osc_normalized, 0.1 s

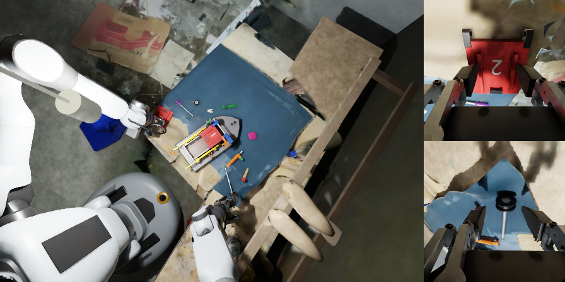R 470 -190 50, 47 0 -88, -85 27 -46, 56. L 398 321 3, 18 9 -98, -43 90 0, 55. Camera 463 -40 1087, 8 11 -99, 81 -59 0

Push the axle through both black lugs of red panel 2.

[-0.001, -0.003, -0.019, 0.000, 0.000, 0.000, -0.11, 0.000, 0.000, 0.000, 0.000, 0.000, 0.000, 0.72]
